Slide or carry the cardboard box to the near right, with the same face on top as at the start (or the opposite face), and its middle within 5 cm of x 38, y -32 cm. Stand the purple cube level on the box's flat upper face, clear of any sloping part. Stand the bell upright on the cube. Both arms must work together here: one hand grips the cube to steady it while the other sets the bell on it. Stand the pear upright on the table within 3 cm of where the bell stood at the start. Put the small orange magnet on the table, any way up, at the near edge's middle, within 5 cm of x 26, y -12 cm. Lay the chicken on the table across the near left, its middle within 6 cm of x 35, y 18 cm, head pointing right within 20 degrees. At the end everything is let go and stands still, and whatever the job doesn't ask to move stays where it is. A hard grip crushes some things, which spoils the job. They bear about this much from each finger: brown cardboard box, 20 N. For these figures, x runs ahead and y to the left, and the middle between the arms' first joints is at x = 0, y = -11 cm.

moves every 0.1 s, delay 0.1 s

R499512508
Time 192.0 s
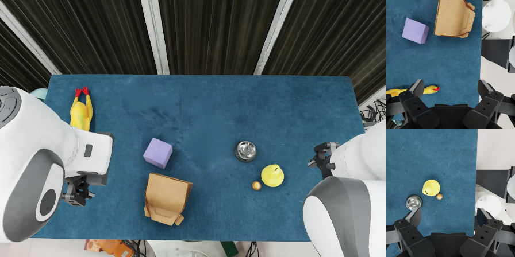C567 R567647277501600501496501400085e562564158 L442648284499600500494500400085e436563165

R498525517
R498526517
R497536520498499500500
R496541522
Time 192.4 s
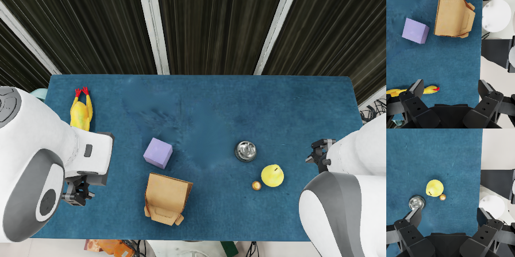C567 R567650281501600502496502400085e562562162 L442648284499600500494500400085e436563165

R495544524
R494547525498499501500
R494548526
R493547525499498501500
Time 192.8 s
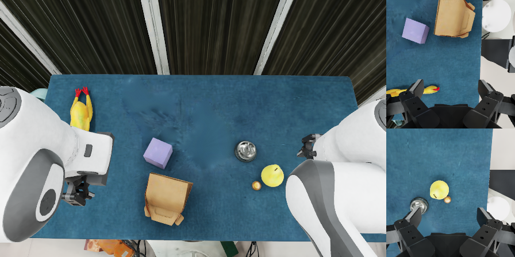C567 R567661288501600501497501400085e562558174 L442648284499600500494500400085e436563165

R493548523
R493547520
R494544517
R495536513
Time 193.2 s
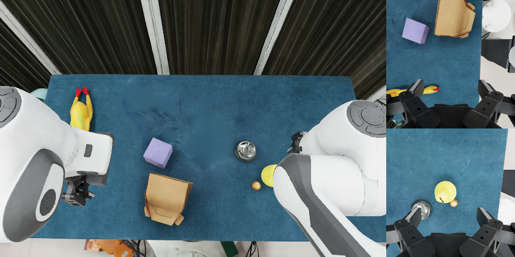C567 R566674294501600501498501400085e562556187 L442648284499600500494500400085e436563165

R495531509
R495526507
R495522505
R495519504
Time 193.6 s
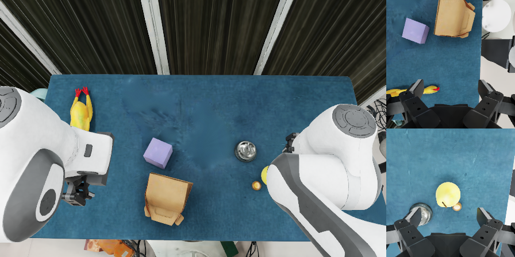C567 R566682296501600501498501400085e563555196 L442648284499600500494500400085e436563165

R495517503
R495516503
R496515502
R496515502
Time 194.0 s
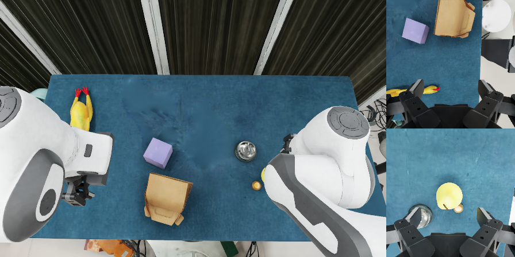C567 R566686297501600501498501400085e563556200 L442648284499600500494500400085e436563165

R496515501
R496512501
R496509500
R496507500
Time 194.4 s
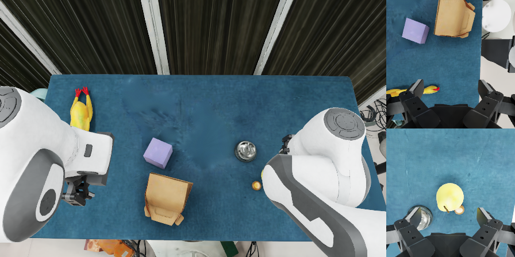C567 R566688297501600501498501400085e563556202 L442648284499600500494500400085e436563165

R496505500
R496505500
R496505500
R496504500
R497504499
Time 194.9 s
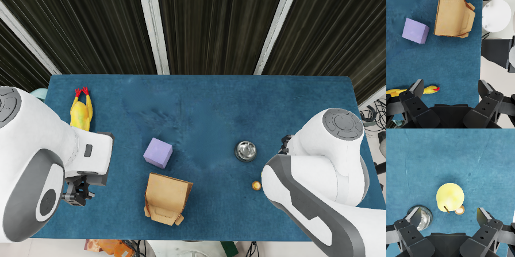C567 R566689298501600501499501400085e563556203 L442648284499600500494500400085e436563165

R498502499
hold
hold
hold
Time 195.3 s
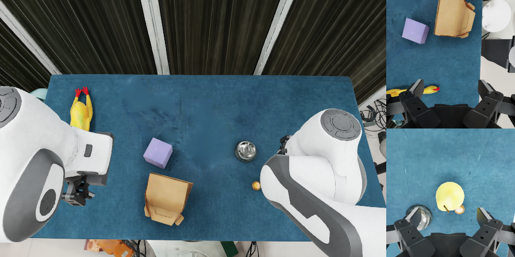C567 R565690298501600500499500400085e563556204 L442648284499600500494500400085e436563165

hold
R500508499
R500516499
R500528499
R500536499
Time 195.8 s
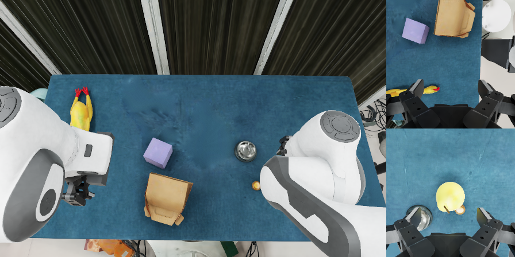C567 R565692298500600501499501400085e563556206 L442648284499600500494500400085e436563165

R500530500
R500529500
R500525501
R500523502
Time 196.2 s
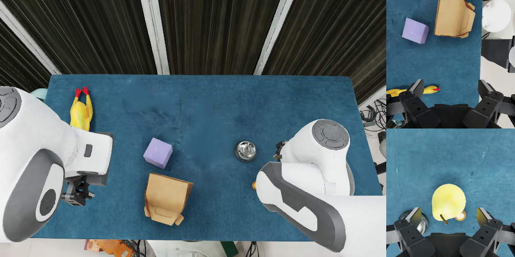C567 R565701297500600501499501400085e563558213 L442648284499600500494500400085e436563165

R500520501
R500518501
R500515501
R500513502
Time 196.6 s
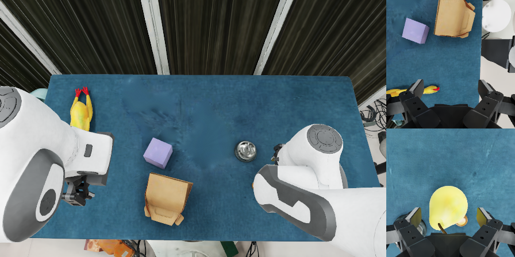C567 R565706297500600501499501400085e563559219 L442648284499600500494500400085e436563165

R500512502
R500511502
R500510502
R500508502
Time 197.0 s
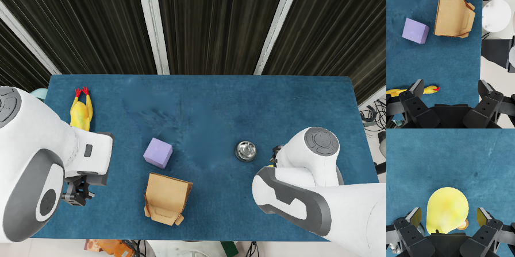C567 R565709297500600501499501400085e563560222 L442648284499600500494500400085e436563165

R500505503
R500503503
R500501503
R500501503
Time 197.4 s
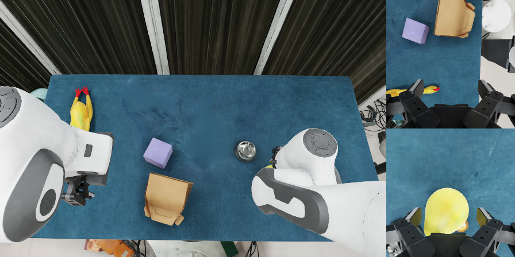C567 R565711297500600501499501400085e563561223 L442648284499600500494500400085e436563165

R500501503
R500501503
R500501503
R500501503
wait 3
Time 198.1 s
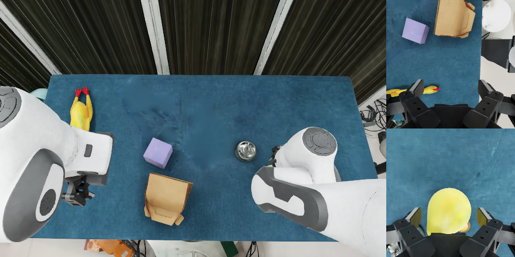C567 R565711298500600501499501400085e563561224 L442648284499600500494500400085e436563165

hold
hold
hold
R500499499499500500460
R500499499499500500460
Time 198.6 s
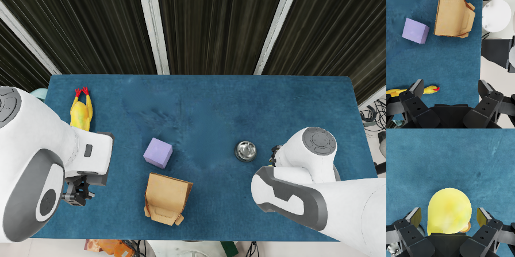C567 R565711298500600501499501400083e563561224 L442648284499600500494500400085e436563165

R500498499499500500460
R501498499499500500460
R501499499499500500460
R501499498499500500460
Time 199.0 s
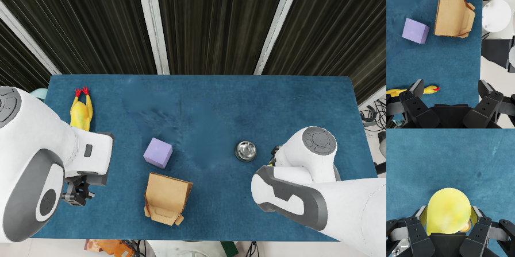C567 R565711298500600501499501400065e563561224 L442648284499600500494500400085e436563165

R501487498499500500460
R501476499
R515463507
R528453515
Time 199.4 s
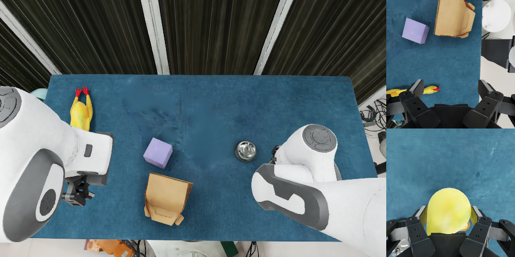C567 R565709298500600499499499400065e563560223 L442648284499600500494500400085e436563165

R540460520
R547473522
R548486521
R535496514
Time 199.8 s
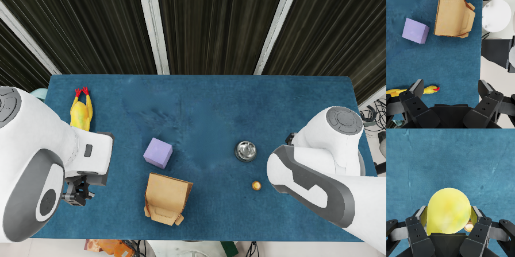C567 R575699304501600500499500400065e565559218 L442648284499600500494500400085e436563165

R533501516
R534504519
R540504523
R534504519
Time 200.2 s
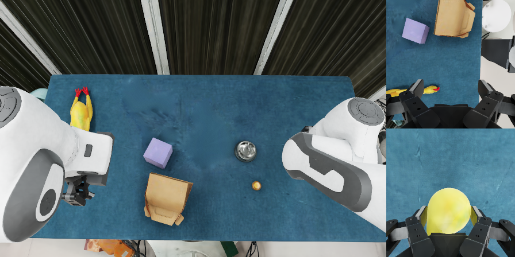C567 R585698309500600501499501400065e567560221 L442648284499600500494500400085e436563165

R530513516
R523520513
R519523511
R518523511
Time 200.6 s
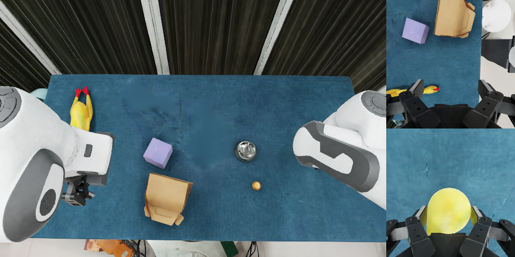C567 R592699313500600500499500400065e569562226 L442648284499600500494500400085e436563165

R517519511
R514517510
R511515508
R508513506
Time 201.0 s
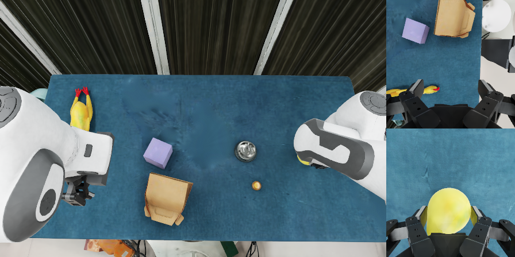C567 R595705314500600498499498400065e571565232 L442648284499600500494500400085e436563165

R507513505
R506512505
R506512505
R506510505
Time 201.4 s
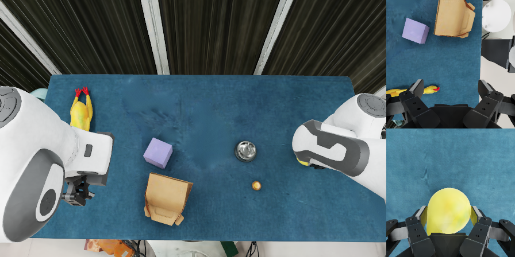C567 R596709315500600498499498400065e571566235 L442648284499600500494500400085e436563165

R506507504
R505504504
R505502504
R505501505
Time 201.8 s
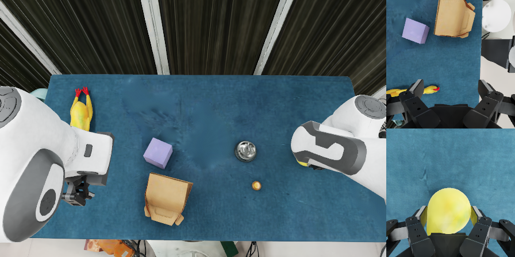C567 R596710315500600498499498400065e571567236 L442648284499600500494500400085e436563165

R505501504
R505502503
R503502502
R502502501
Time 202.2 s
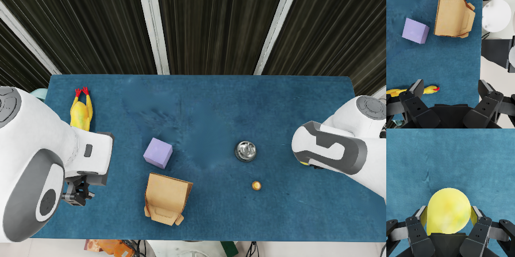C567 R597711316500600499499499400065e572567236 L442648284499600500494500400085e436563165

hold
hold
hold
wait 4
R500499499500500500520
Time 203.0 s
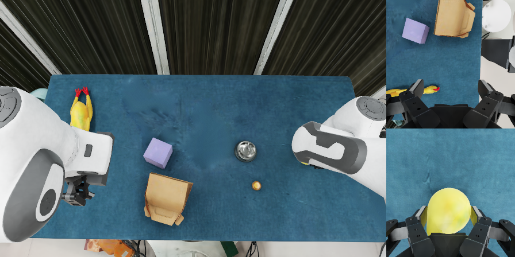C567 R597711316500600500499500400065e572568237 L442648284499600500494500400085e436563165

R500499499500500500520
R499499499500500500520
R499499499500500500514
R499489499500500500506
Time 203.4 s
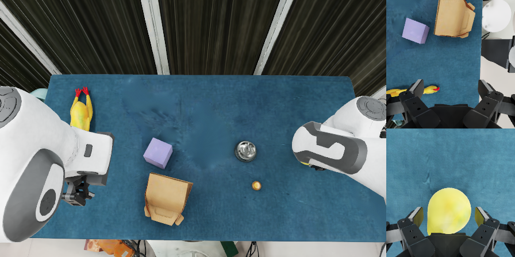C567 R597711316500600500499500400082e572568237 L442648284499600500494500400085e436563165

R500478499
R499458498
R498440496
R484437484498497505500
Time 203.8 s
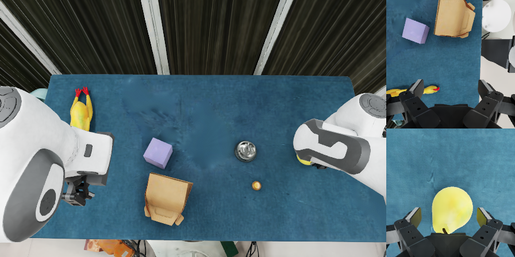C567 R597707317500600501499501400085e571566234 L442648284499600500494500400085e436563165

R472440473497494508500
R461460464496491511500
R455478459496490512500
R455492457496490512500
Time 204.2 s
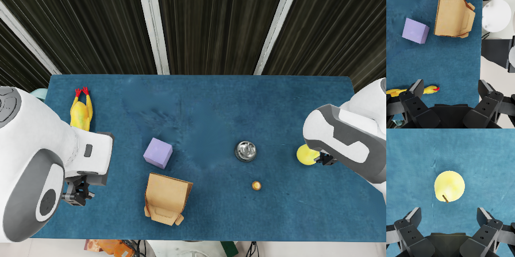C567 R591691315492600499504500400085e569561223 L442648284499600500494500400085e436563165

R455499457497491512500
R456500458497491512500
R457498459498491512500
R456502461498491511500
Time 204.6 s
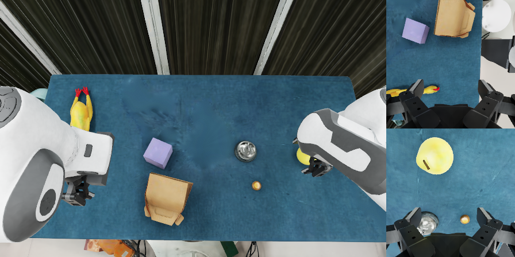C567 R578692306480598496514499401085e567559217 L442648284499600500494500400085e436563165

R458506464499492510500
R462509467499493509500
R470508472499495507500
R478509478499497504500
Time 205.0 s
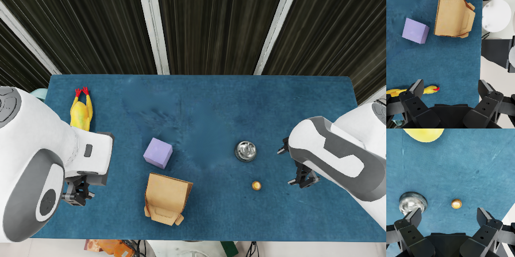C567 R567694298470595493521500402085e566558215 L442648284499600500494500400085e436563165

R483510483500498502500
R486511486
R489512489500499501500
R491512490
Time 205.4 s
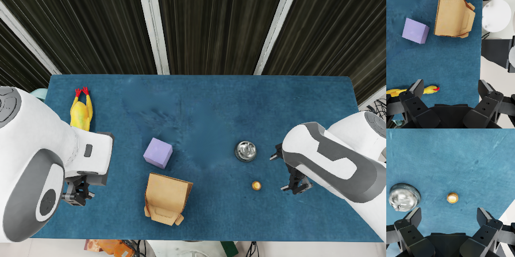C567 R562697295467594492524500403085e565558215 L442648284499600500494500400085e436563165

R492512492
R493512493
R492512493
R492512493
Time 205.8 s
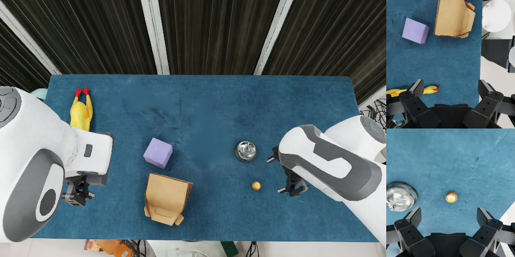C567 R561700294466594492524500403085e565558216 L442648284499600500494500400085e436563165

R493509493
R495507494
R497505495
R497504495
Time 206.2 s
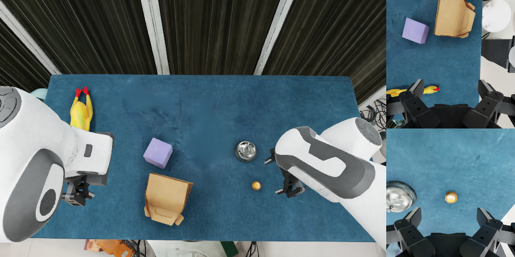C567 R560701294466594492524500403085e565559217 L442648284499600500494500400085e436563165

R497503495
R497503495
R498503495
R499502496
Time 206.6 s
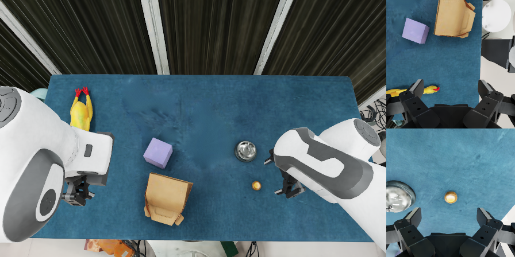C567 R559702293467594492524500403085e565559218 L442648284499600500494500400085e436563165

R500500498
hold
R501498500
hold
